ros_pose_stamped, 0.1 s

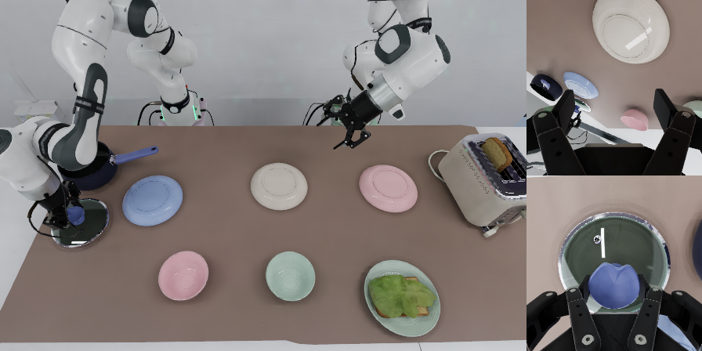R 608 -601 57, -2 0 -100, -100 6 2, 63. L 447 155 240, 4 -62 -78, 71 57 -41, 78. Camera 1054 -38 886, -59 1 -81, 1 100 1
right_pose: {position: {x: 0.6077, y: -0.6011, z: 0.0570}, orientation: {x: 0.686, y: -0.728, z: -0.005, w: 0.008}}
right_gripper: {position: 0.0629}
left_pose: {position: {x: 0.4465, y: 0.1553, z: 0.2405}, orientation: {x: 0.359, y: 0.872, z: -0.298, w: 0.147}}
left_gripper: {position: 0.0783}

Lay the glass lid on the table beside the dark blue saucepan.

right_pose: {position: {x: 0.6124, y: -0.6014, z: 0.0449}, orientation: {x: 0.686, y: -0.728, z: -0.001, w: 0.003}}
right_gripper: {position: 0.0225}
left_pose: {position: {x: 0.4465, y: 0.1552, z: 0.2404}, orientation: {x: 0.359, y: 0.873, z: -0.297, w: 0.146}}
left_gripper: {position: 0.0782}
